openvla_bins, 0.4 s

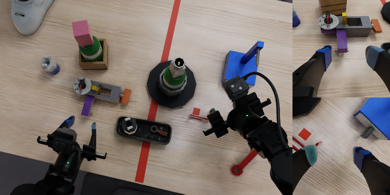R 201 24 768, -8 -24 97, 89 -45 -4, 55. L -160 61 759, 21 -77 60, 97 23 -6, 46. Camera 821, 0 -19 -98

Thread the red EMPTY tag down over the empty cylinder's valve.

114 136 120 81 137 58 153 128 128 128 128 128 128 127
